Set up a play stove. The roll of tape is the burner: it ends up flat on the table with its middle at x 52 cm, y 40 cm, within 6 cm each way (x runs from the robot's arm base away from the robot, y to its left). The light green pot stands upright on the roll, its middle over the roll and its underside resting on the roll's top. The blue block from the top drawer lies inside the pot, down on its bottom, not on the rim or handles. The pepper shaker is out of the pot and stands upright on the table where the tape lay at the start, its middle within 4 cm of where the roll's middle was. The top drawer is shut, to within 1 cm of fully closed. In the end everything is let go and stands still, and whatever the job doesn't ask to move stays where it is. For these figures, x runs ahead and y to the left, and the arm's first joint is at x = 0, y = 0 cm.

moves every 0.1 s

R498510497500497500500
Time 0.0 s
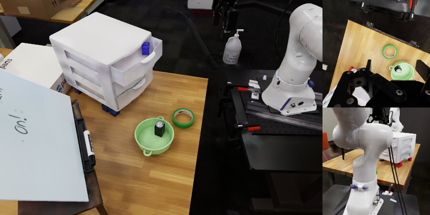C548 R547603426497600499516500401088e668527427

R496521494500493501500
R493534490499489502491
R490544488499485502491
R490549487498483502493
R492537490498487502500
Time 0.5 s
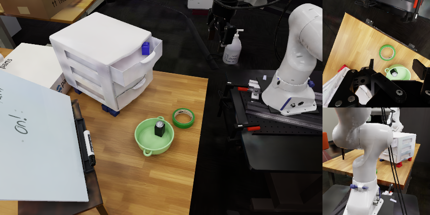C548 R545613423497600499527500404078e666525428

R492536490498487502494
R491537489498486503494
R490542487498484503500
R492535490498487502500
R492537489498487502494
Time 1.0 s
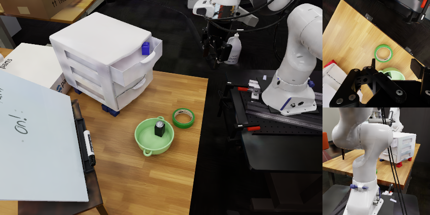C548 R542628418495600497543500410071e658522430

R490539489498486502494
R489543487497484502500
R492536489497487502500
R491538489497487501494
R490539488497487502494
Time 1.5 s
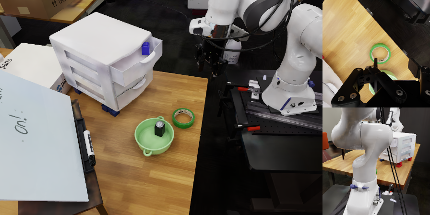C548 R539642415494600495557500418062e646519430

R489544486497485502495
R491536488498488502500
R491538489498487501494
R489540488498486502494
R488544487497485502494
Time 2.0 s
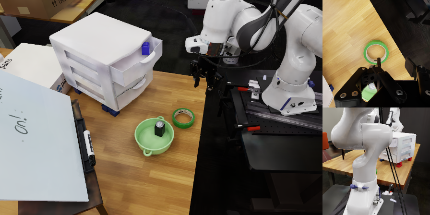C548 R537655410493599492570499428053e631517428

R490537491498488502500
R490538492499488502494
R489535493499488502494
R487533492499488502500
R487530494500489502500
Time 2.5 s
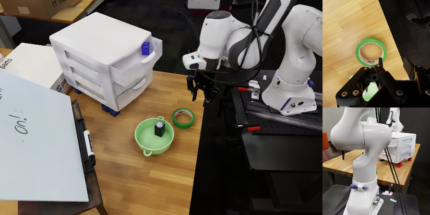C548 R536668406494599489579498439047e615518423

R486526496500491502500
R487521497501493502500
R488517498500494502500
R489513497500494502500
R491511497500495502500
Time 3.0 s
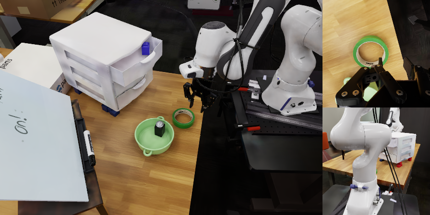C548 R534675405494599488583498445047e605520417

R491510497500495503500
R492509498500496503500
R492509498500496502500
R492506500500497502500
R492503501
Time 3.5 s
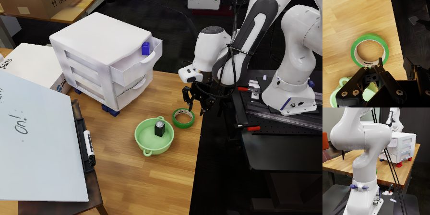C548 R533679403494599488586498449047e601522414

R493501502
R494500502
R494499502
R494499502
R495499502
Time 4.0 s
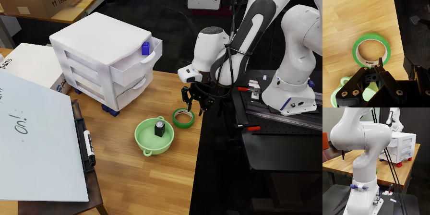C548 R532679403493599487586499449047e600522413

R497500501
hold
hold
hold
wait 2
R500506500
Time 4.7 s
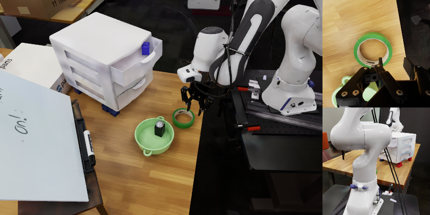C548 R531679403493599487586500449047e599523413

R500514499
R499525498
R498535497
R497537497
R496536498
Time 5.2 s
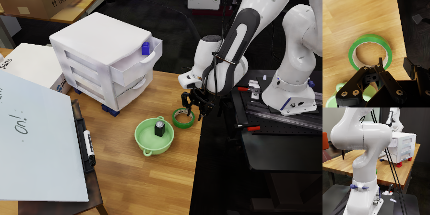C548 R532686402492599487586500449047e593526410

R495527499
R494518499
R494509499
R495503499
R497500499
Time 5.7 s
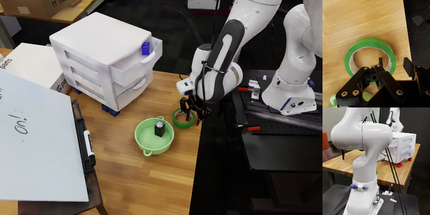C548 R531694402493599488586500449047e584532409

R498499499
R498498500
R498499500
R499499500500500500460
R499499500500500500460
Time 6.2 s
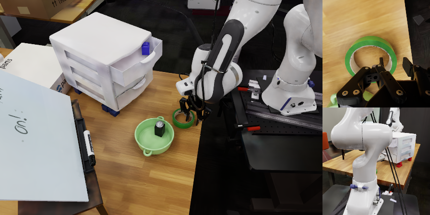C548 R531693402493599487586500449039e584532409

R500499500500500500460
R500499500500500500465
R500499500500500500475
R500499500500500500485
R500499500500500500486
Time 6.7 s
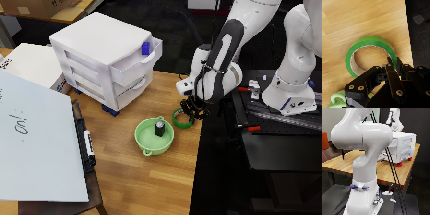C548 R531693402493599487586500449014e585531409

R500499500500500500486
R500499500500500500486
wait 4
R501488501
R501477501
R503456501
R508437498
R513427496
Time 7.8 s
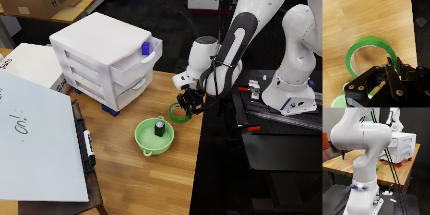C548 R527684404491599491587503451014e592527410

R518424495497502498490
R521444495496502498490
R521465496497502498490
R519484497498502498490
R515496497
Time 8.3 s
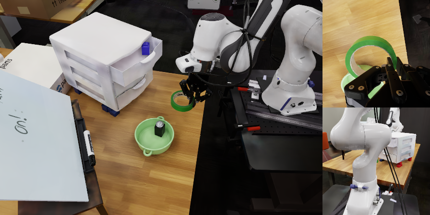C548 R529668403491599488587502450014e610519420

R512500498
R509501498
R506499498
R504498499
R502497499
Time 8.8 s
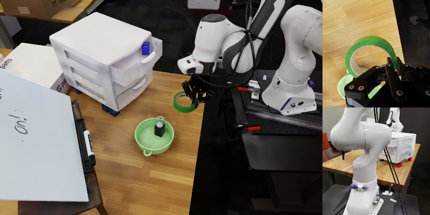C548 R531668403493599489586500449014e611519420

R501497500
hold
hold
hold
hold
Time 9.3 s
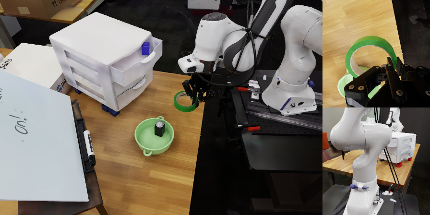C548 R532668403493599488586500449013e612518421

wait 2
R496502489
R492503478
R488504465
R483506455
R479509451
R482511462
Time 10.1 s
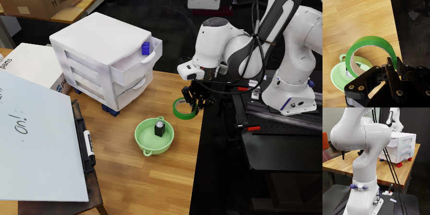C548 R530666392492599487587501450013e611519419

R481513463
R480514461
R478514455
R481514461
R481516459
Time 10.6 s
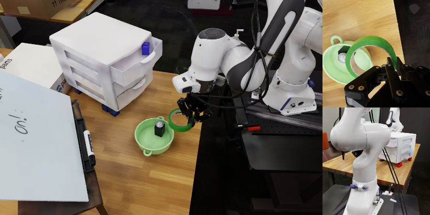C548 R525668377492599488587501450013e606521412

R481517458
R480517453
R483516460
R483518459
R482519457
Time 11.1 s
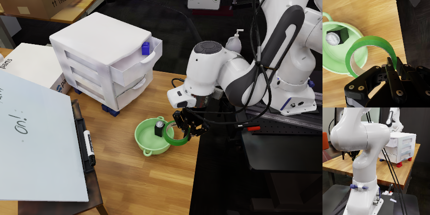C548 R521669363491599487586501449013e600524405

R481520453
R484519460
R483522458
R483523457
R482524453
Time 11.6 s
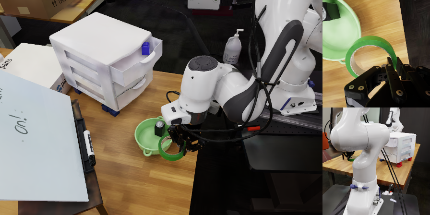C548 R516672350491599488586501449013e595529398

R485523460
R485525458
R484526456
R483527452
R485525459
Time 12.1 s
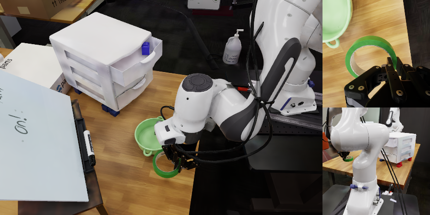C548 R511675336491599488586501449013e591535390

R487531461
R488535466
R489538468
R491537471
R492534475
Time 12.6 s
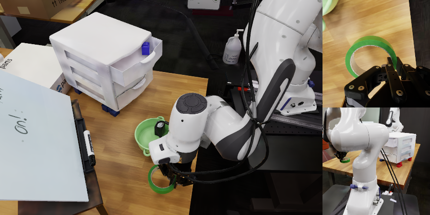C548 R508681326491599488586501449013e587542384

R495532481
R497530486
R499528490
R500527492
R500526493
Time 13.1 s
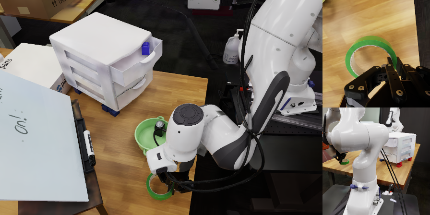C548 R507686323492599489586501449013e584546381

R500526493
R500526492
R500524492
R500521493
R500518493498500500531
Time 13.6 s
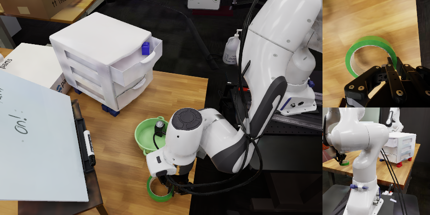C548 R507689323493599489586501450013e583548379

R500517493498500500531
R499516493498500500531
R499516494498500500522
R499515495499500500513
R499512497
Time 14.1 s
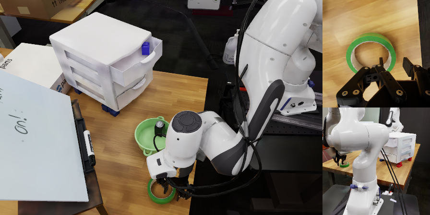C548 R507691322493599488586501450045e582550379

R499507498
R499502498
R500498499
R500497500
R501497501
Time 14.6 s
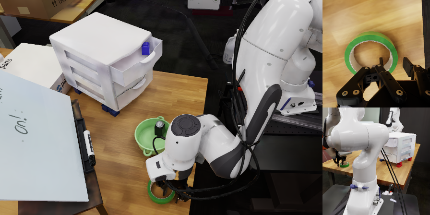C548 R506694321492599488586501450045e581552378

R502498501
R502498501
R503498501
R503498501
R503498501
R503498501
R503498501
R503498501
R502498501
R502498502
R502499502
R503499502
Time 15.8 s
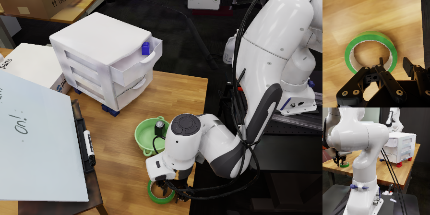C548 R506693321492599488586501449045e581551378

R502500502
hold
hold
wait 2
R501489501502500499500
R502478503503499498500
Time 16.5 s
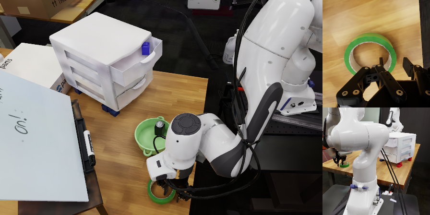C548 R507692321493599488587500450045e582550379

R502456509507498497500
R501439515510498496500
R497435533513497495500
R492439548515497495500
R487460557514498496500
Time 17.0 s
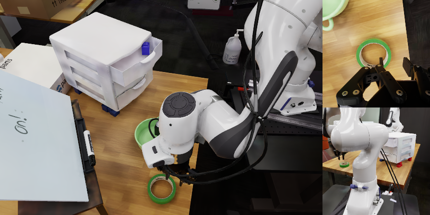C548 R508673329502600499589498454045e588540384

R485480559513499497500
R485496557512499498500
R488504543509498499500
R487506541509497499506
R486505543509497499506
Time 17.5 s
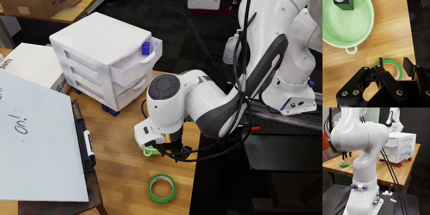C548 R506669347507599509589498455049e588537389

R483504548510497499500
R484503540508497500500
R483504542508497499500
R483504544509497499500
R482505549510497499500
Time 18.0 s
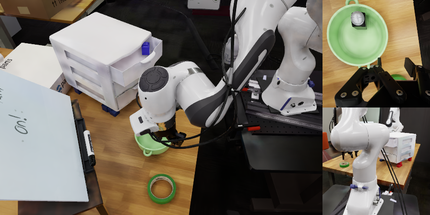C548 R503670361511598517590497457051e586537391

R482505540508497500500
R482506540508497500500
R482506539508497500500
R483507538509497500500
R483507535508497500500
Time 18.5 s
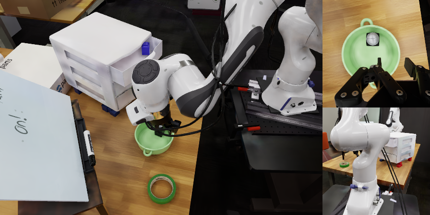C548 R501670374513597522591497458051e584537394

R483507530508498500500
R484506526507498500504
R484506522507498501500
R483505519506498501500
R483505517506498501500
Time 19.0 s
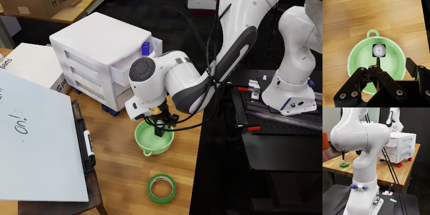C548 R500671382515595526591497459055e583538395

R483504516506498501500
R482504516506498502500
R482504515506498502500
R482504513505498502500
R483504510505498502500
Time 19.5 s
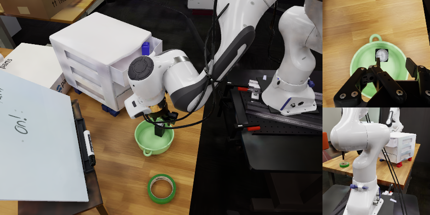C548 R499671385515595527591497460055e582538395

R484504508505498502500
R484504507505498502500
R484504507504498502500
R484504506504498502500
R486504505504499502500
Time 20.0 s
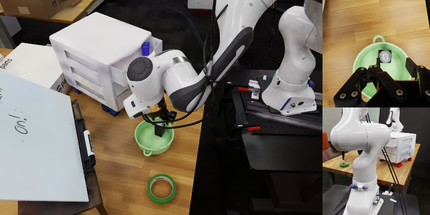C548 R498671386515595529592498461055e582539395

R489504503503500501500
R494503501
R498501500
hold
R502498499
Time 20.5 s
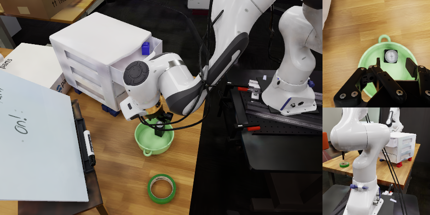C548 R495672387514594532592500462055e580541394

R502498499
R503498499
R503498499
R503498499
R502498499
R502498499
R502498499
R502498499
R502498500
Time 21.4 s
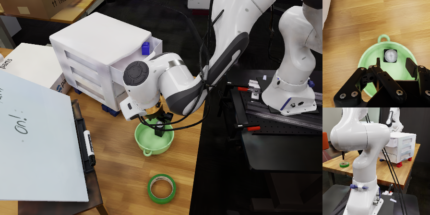C548 R495672387514594532592500461055e580541394

R502499500
R502499501
R502500501
R502501501
R502501501
hold
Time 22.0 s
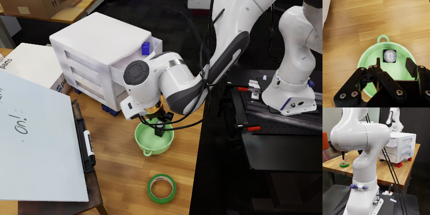C548 R495672387514594532592500461055e580541394

hold
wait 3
R499508500500501501500
R499515500500503501500
R499528502500503501500
R498539503499503501500
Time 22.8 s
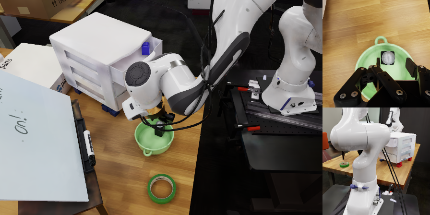C548 R497674387515594532591499459055e580541394

R496543504
R495542504
R494533502
R494525500
R493516498
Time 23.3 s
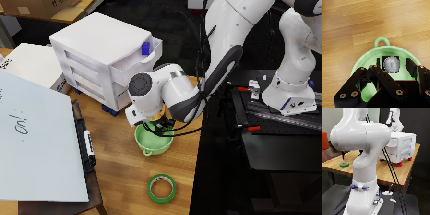C548 R498684390515593532591499458055e576545393

R493511496
R493509496
R493509496
R493509496
R493509497
R494508497499501501460
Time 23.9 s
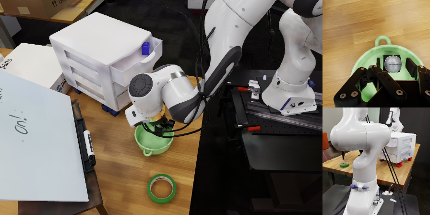C548 R497685389514594532591500458055e576545392

R495507497499501500460
R495505498499500500460
R496502498500500500460
R497501499500500500466
R499501500500499500467
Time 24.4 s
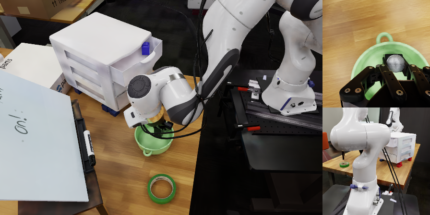C548 R496686388514594531590500457032e575547392

R500501501500499499467
R501501501500499499467
hold
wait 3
R501493501
R501486501
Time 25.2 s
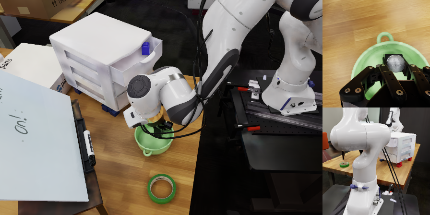C548 R496686388514594530591500458032e575547392

R501470501
R502454501
R504443502
R506437502
R508449503
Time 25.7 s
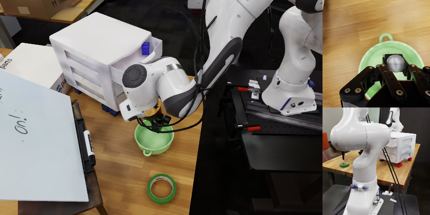C548 R494676387514595529590499457032e577543394

R509464504
R510478505
R511487506
R511489507
R510489506
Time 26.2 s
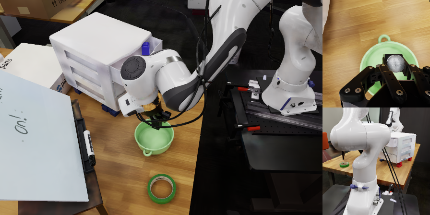C548 R494671387515595529590499457032e579540395

R509489506
R507490504
R505492503
R503495502
hold
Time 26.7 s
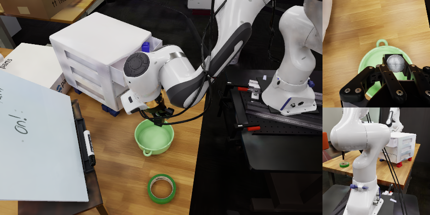C548 R496668389515594530591499459032e582538396

hold
R498503499
R498503499
R497503499
R497503499
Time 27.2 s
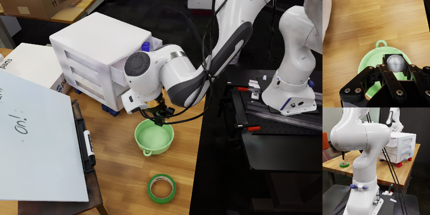C548 R497668389515594530591499458032e582538397

R497503499
R497503499
R497503499
R497502499
R497502499
R497501499
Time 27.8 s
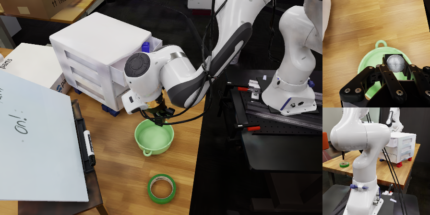C548 R497668389515594531591499458032e582538396

R496501499
R496500499
R497500499
hold
hold
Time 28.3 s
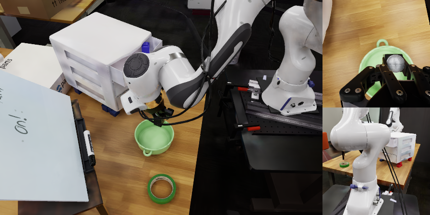C548 R496668389515594531591500458032e581538396

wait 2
R509501507500503500490
R518502513500506500490
R530502522500509500490
R540502528499510500490
R547499531498511501490
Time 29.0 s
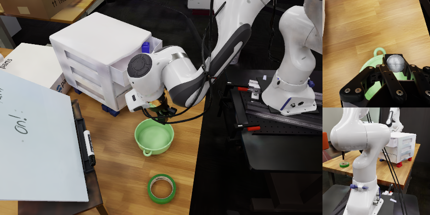C548 R501671394518593532587500451032e582537397

R539495523498508501490
R541495522497509501490
R542497522498510501490
R547501526498511501490
R539500521498508501490
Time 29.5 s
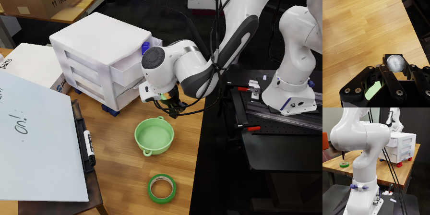C548 R511672402521593530581500441032e586533401

R532510517497506502490
R525516511497505502490
R521521509498504502490
R519522507498504501490
R515520505498503501490
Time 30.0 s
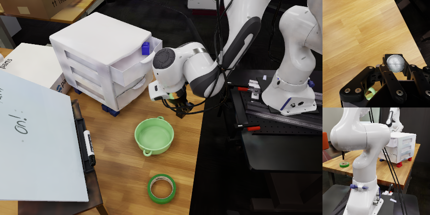C548 R520679408522594528578501437032e587532403

R510518503498503500490
R507516500498502500490
R506514498498502500490
R505513497497502500490
R505512497497502500490
